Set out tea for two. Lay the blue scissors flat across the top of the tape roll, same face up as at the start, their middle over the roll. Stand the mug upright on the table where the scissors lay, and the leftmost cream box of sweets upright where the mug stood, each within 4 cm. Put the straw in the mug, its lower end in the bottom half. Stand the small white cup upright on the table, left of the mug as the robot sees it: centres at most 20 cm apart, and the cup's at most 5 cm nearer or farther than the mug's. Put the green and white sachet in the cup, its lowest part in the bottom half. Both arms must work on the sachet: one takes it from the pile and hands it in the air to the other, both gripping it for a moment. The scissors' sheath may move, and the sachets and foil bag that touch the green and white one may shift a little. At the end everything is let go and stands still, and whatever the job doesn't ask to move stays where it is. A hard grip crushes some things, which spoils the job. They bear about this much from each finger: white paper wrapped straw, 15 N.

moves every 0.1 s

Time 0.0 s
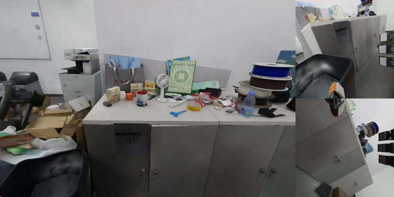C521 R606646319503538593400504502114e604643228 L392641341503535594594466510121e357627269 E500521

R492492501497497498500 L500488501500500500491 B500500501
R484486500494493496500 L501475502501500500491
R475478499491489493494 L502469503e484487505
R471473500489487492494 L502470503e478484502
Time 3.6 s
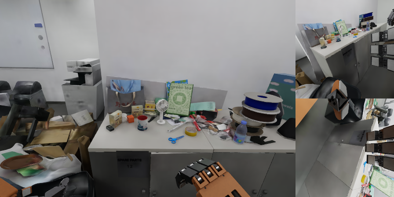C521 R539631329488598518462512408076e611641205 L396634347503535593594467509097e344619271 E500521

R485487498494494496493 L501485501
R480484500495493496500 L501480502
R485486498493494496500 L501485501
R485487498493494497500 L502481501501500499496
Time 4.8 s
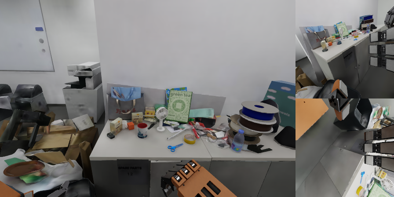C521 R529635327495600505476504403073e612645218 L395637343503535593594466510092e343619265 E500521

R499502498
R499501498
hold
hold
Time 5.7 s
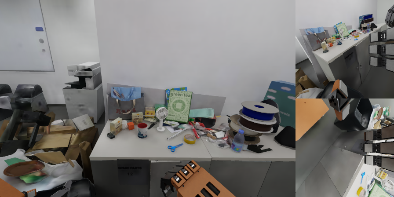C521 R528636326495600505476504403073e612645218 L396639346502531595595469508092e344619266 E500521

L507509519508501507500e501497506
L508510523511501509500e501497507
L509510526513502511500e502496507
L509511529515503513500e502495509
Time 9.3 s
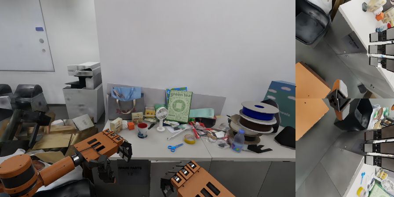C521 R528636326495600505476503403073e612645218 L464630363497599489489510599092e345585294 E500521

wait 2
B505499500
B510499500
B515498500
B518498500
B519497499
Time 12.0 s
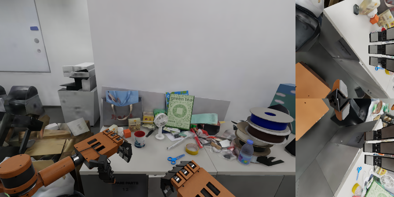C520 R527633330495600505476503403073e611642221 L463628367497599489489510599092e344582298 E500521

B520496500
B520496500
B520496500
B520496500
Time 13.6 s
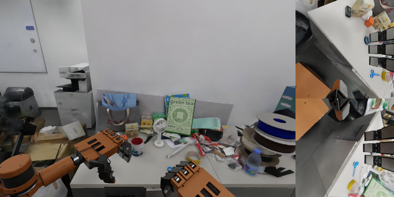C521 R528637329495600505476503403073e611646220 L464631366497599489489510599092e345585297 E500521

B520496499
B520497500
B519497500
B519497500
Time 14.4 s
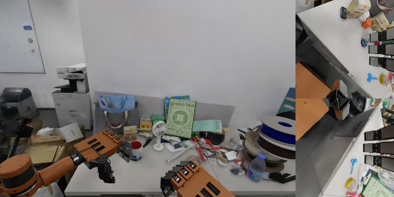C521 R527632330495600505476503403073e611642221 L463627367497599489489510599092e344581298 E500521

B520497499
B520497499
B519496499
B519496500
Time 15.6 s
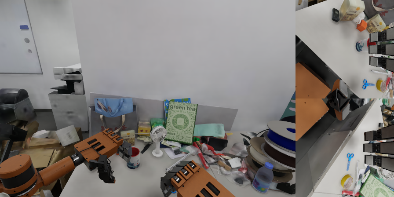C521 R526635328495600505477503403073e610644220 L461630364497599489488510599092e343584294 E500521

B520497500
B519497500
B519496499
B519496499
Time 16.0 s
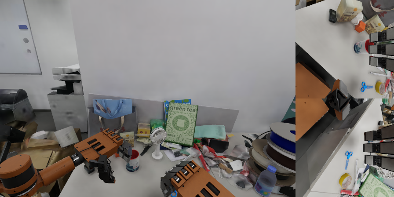C521 R530633327495600505477503403073e614643220 L465628364497599489488510599092e347582294 E500521

B520496499
B520496500
B520497500
B520497500
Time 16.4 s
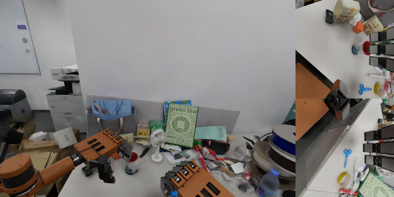C521 R529637329495600505476503403073e612647220 L464632366497599489489510599092e346586297 E500521

B520497499
B520496499
B520496499
B519496499
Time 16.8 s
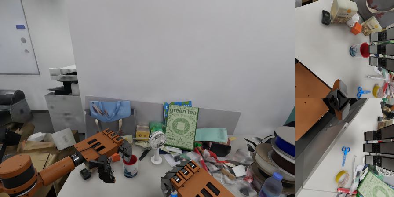C520 R530630332495600505476503403073e613640224 L465625369497599489489510599092e347579299 E500521

B519497500
B519497500
B520497500
B520496499
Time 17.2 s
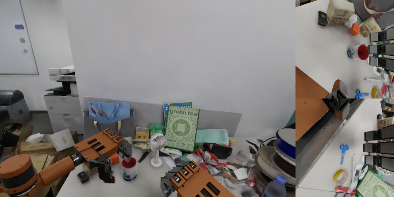C521 R529633328495600505478503403073e615643221 L464628364497599489487510599092e347582293 E500521

B520496499
B520496500
B520497500
B520497499
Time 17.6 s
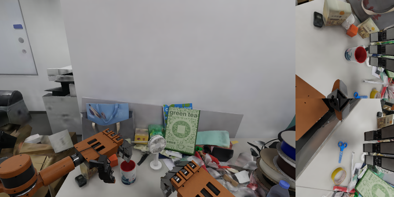C521 R528635328495600505476503403073e612645220 L464630366497599489489510599092e345584296 E500521

B520497499
B520496499
B519496500
B519496500
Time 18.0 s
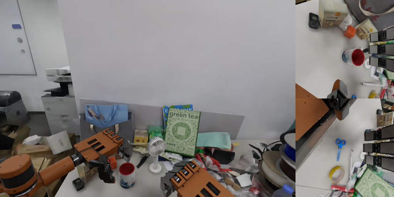C521 R528636327495600505474503404073e609646217 L464631366497599490491510599092e344585299 E500521

B519496499
B520497499
B520497500
B515497500
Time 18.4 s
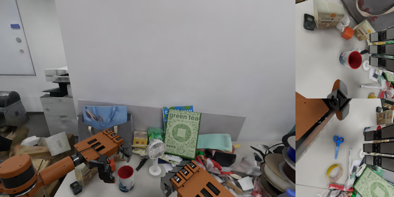C521 R526636330495600505476503403073e609646221 L461631367497599489489510599092e343585297 E500521

B510498500
B505498500
hold
hold
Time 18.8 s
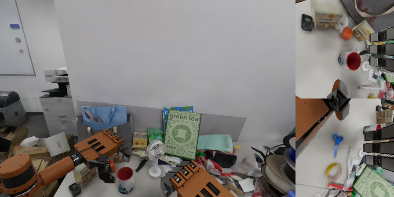C521 R528635327495600505475503403073e610645218 L464630365497599489490510599092e345584297 E500521

hold
E500626
E500626
E500581
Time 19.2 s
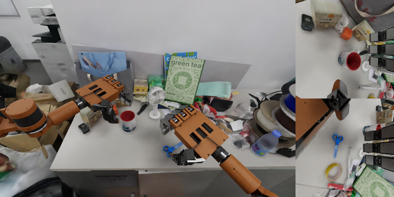C542 R528629326495600505476503403073e612638218 L464623363497599489489510599092e345577294 E500542

E500522
hold
hold
R501502501e500500500
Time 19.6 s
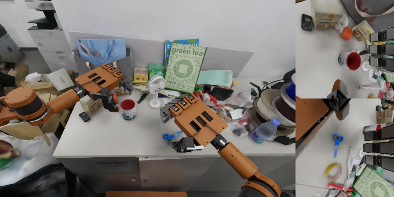C546 R529629325495600505476503403073e612639217 L465624363497599489489510599092e346578294 E500546

R503506503498500499500e498500502
R505512506496500498500e496501504
R507517508495500497500e494501505
R507519507495498497500e493501506
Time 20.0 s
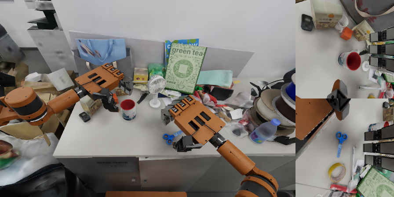C546 R532636328499600499476499403073e610639218 L465624363497599489489510599092e346578294 E500546

R506519507494497498500e492501507
R503517505494495499500e491502508
R501513504496493499500e491502508
R497508501498492501500e492501508
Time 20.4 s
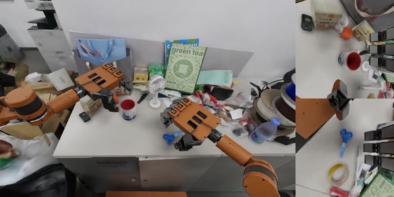C546 R533643330503600493484494401073e607640222 L465624363497599489489510599092e346578294 E500546

R495502500500491502500e492501508
R493497499501491503500e491501508
R493492500503491504500e492501508
R494489500504492504500e493500507
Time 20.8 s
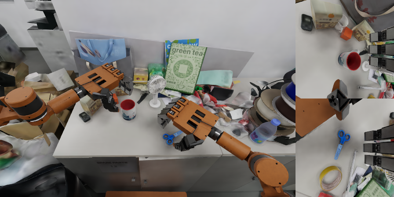C546 R531641330500600497497497400073e604640225 L465624363497599489489510599092e346578294 E500546

R495487500505493504500e494500506
R496489500504495503500e496500505
R497493500502497502500e498500503
R499498500e499500501
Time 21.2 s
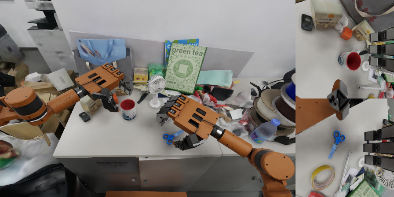C546 R530638330497600502503502400073e602640226 L465624363497599489489510599092e346578294 E500546

hold
hold
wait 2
R497502500500498500500e501500504
R491509500499494499500e506501513
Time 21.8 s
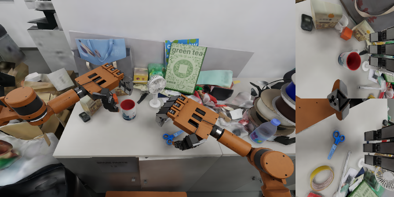C546 R529639330497600501506502400073e603640229 L465624363497599489490510599092e346578294 E500546

R485517500499488499500e512501526
R484522500499483498500e516500537
R487523501498481498500e520498545
R494523505498481498500e522494550
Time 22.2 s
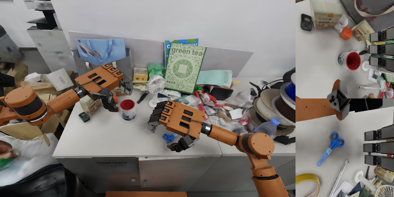C546 R523649331500600499530499405073e610640244 L465624363497599489489510599092e346578294 E500546

R504518511499482498500e524490552
R512512515499485499500e523486549
R517505520500488500500e522484545
R518500519500492501500e518484536
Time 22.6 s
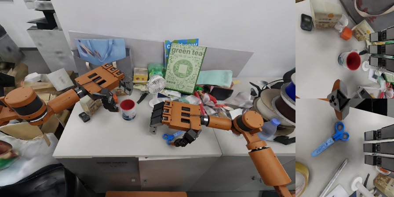C546 R528653337501600499549498413073e618635263 L465624363497599489489510599092e346578294 E500546

R517496517500495501500e514486526
R511497512500497501500e509491517
R504498505e503496506
hold
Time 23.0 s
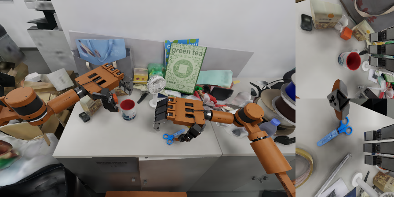C546 R532653341501600499553499415073e622631269 L465624363497599489489510599092e346578294 E500546

hold
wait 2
R500503500500500500487
R500506500500500500487
R500507501
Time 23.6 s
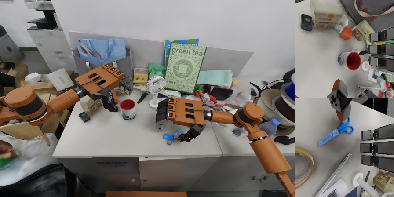C546 R532654342501600499552499415060e622631269 L465624363497599489489510599092e346578294 E500546

R499506501
R500503500
R500503500500500500496
R500504500
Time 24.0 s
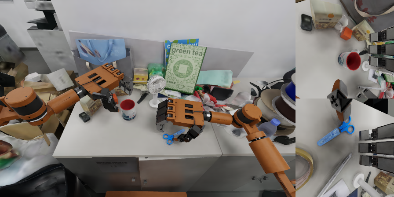C546 R532656342500600499552499415056e621631269 L465624363497599489489510599092e346578294 E500546

R500504500
R500504500
R500504500
R500503500
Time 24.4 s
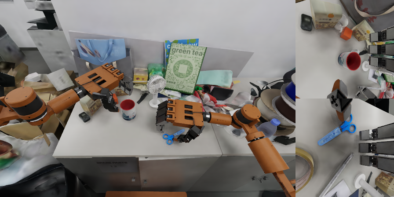C546 R532657342501600499552499415056e621632270 L465624363497599489489510599092e346578294 E500546

R500502500
R500502500
R500503500
R500503500
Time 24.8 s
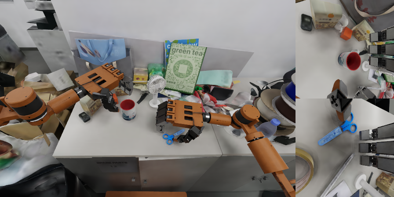C546 R532658342501600499552499415056e621632270 L465624363497599489489510599092e346578294 E500546

R500502500
R499502500
hold
R500501499
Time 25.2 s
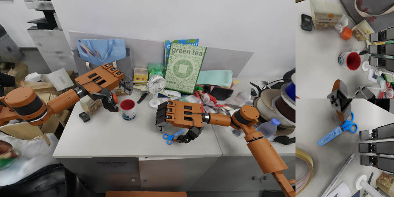C546 R532659342501600499552499415056e620632270 L465624363497599489489510599092e346578294 E500546

R500502499
R500503500
R500502500
R500502500
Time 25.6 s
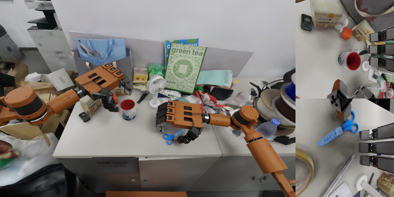C546 R532660342501600499552499415056e620632269 L465624363497599489489510599092e346578294 E500546

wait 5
R500501499
hold
R500501499
R500502499
R500502500
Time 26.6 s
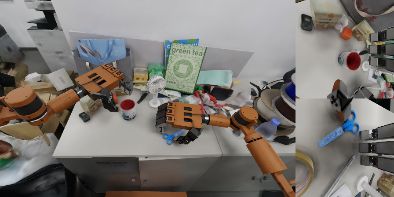C546 R532661342501600499552499415056e620632269 L465624363497599489489510599092e346578294 E500546

R500503500
R500503500
R500502499
R500502499
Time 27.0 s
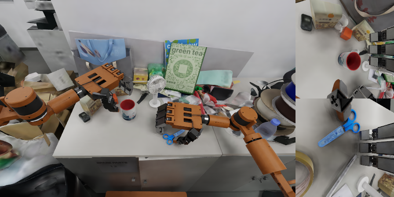C546 R532662342500600499552499415056e620632269 L465624363497599489489510599092e346578294 E500546

R500502500
R500500500
hold
hold
hold
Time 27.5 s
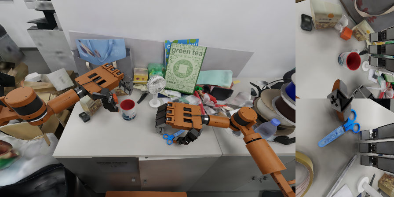C546 R532662342500600499552499415056e620632269 L465624363497599489489510599092e346578294 E500546

R500501501500500500493
R499502501500500500493
R499502501
R500502502
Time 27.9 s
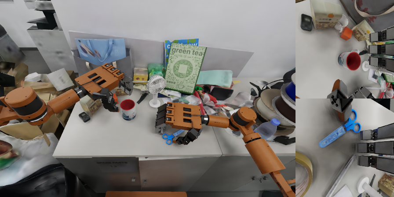C546 R532662342500600499553499415049e619632270 L465624363497599489489510599092e346578294 E500546

R500501502
R499501502500500500495
R499501503500499500495
R499501503
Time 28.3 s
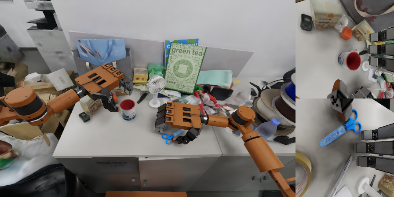C546 R531663343500600499553499415043e619632271 L465624363497599489489510599092e346578294 E500546

R499500502
R500500501
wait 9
R500499500
R501497500
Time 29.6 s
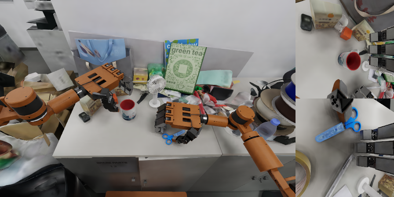C546 R531663343500600499554499416043e618631271 L465624363497599489489510599092e346578294 E500546

R500495500
R500494500
R500492501
R500489501
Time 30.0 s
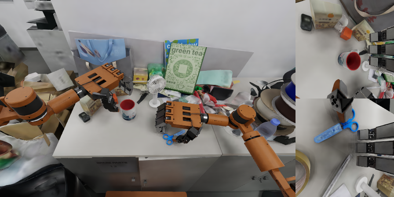C546 R531661343500600499554499416043e619631271 L465624363497599489489510599092e346578294 E500546

R500492500
R500498500
hold
hold
R501499500502501501510
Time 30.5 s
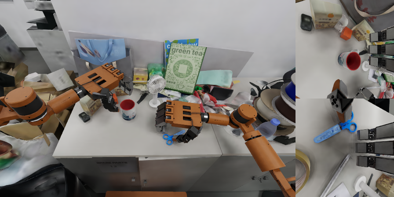C546 R531659343500600500554499416047e619631271 L465624363497599489489510599092e346578294 E500546

R502500500503501501510
hold
R501500500502501501512
R502500500503501502513
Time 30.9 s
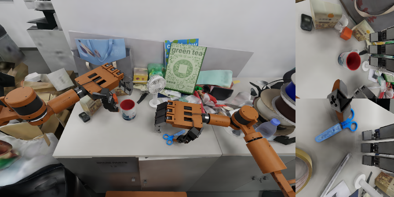C546 R532660343499600503553503415065e620632269 L465624363497599489489510599092e346578294 E500546

R502501500503501502500
R501501500
R501502500
hold
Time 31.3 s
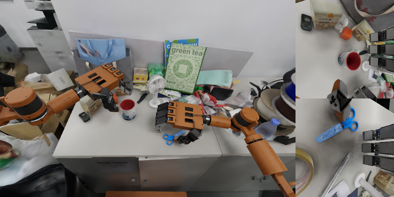C546 R532660343498600504552505415066e620632268 L465624363497599489489510599092e346578294 E500546

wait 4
R500500500
R500501500
R500502500
R500502499
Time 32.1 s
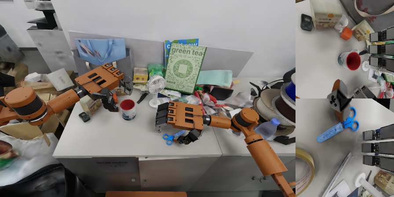C546 R532661343498600505552505415066e620632268 L465624363497599489489510599092e346578294 E500546

R500502499
R500502500
hold
R500502500
